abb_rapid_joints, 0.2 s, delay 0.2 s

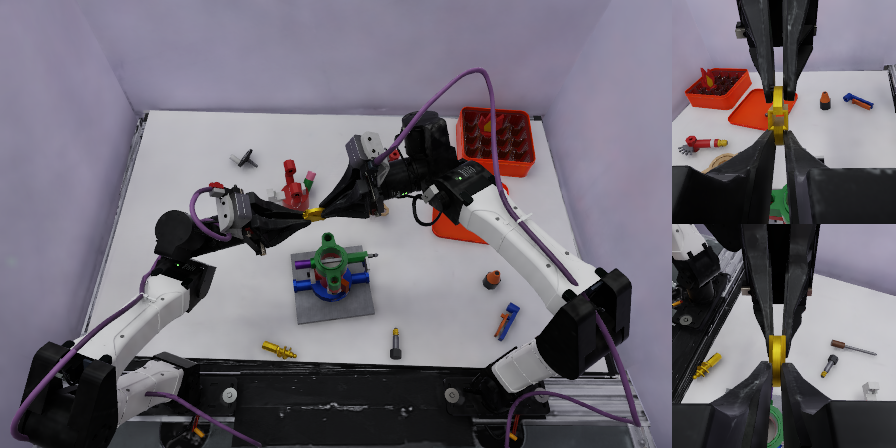R joints 32 87 81 -19 -68 -31, 242 27 330, -21 96 -17, 96 23 13, 5. L joints -19 64 31 55 58 -11, 236 67 307, 20 -96 18, -97 -22 -14, 6. Camera -166 15 965, 51 0 -86, 0 -100 0
T_ROB_R: MoveAbsJ [31.6,87.4,80.7,-19.2,-68.0,-31.0], vmax, fine, tool0;
T_ROB_R: g_MoveTo 5.3;
T_ROB_L: MoveAbsJ [-19.1,63.8,30.8,54.6,57.5,-11.1], vmax, fine, tool0;
T_ROB_L: g_MoveTo 5.7;

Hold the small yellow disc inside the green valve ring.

T_ROB_R: MoveAbsJ [31.6,87.6,81.1,-19.7,-68.2,-31.4], vmax, fine, tool0;
T_ROB_R: g_MoveTo 0.0;
T_ROB_L: MoveAbsJ [-19.0,63.8,30.8,54.7,57.5,-11.1], vmax, fine, tool0;
T_ROB_L: g_MoveTo 19.1;
